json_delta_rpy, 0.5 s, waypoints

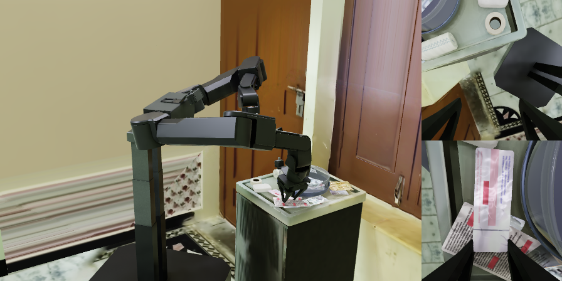R 603 -123 23, -18 17 -97, 69 73 0, 40. L 403 121 132, 12 -22 -97, -87 -49 0, 71. Base. Camera 790 -1680 804, -28 90 -34, 96 29 0

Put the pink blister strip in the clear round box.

{"right": {"position": {"x": 0.1, "y": -0.1, "z": 0.0}, "grip": 0.34}, "left": {"position": {"x": 0.1, "y": 0.0, "z": 0.0}, "rotation": {"roll": 0.0, "pitch": 0.1, "yaw": 0.0}, "grip": 0.70}}
